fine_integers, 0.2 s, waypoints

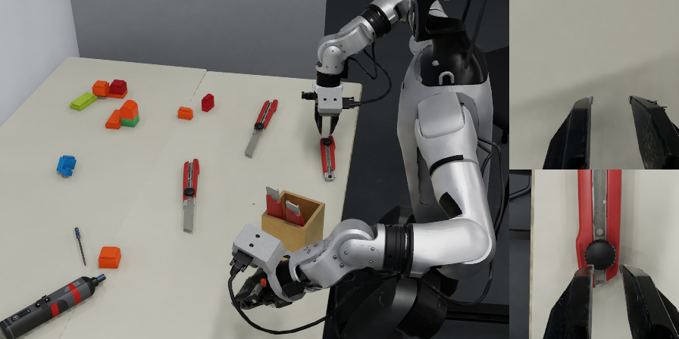R 201 -211 44, -3 15 -99, 98 18 -1, 16. L 259 322 75, 71 -18 -68, -24 -97 1, 23. Camera 87 1010 819, 17 -79 -59, -98 -21 0
20105,-21092,4367,-19362,-23175,-1392,1627,25858,32153,7508,27722,-3306,11970,2349

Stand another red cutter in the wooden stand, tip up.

19294,-17687,6058,-19528,-23144,-1159,2692,25887,32143,7522,27715,-3301,11979,2414
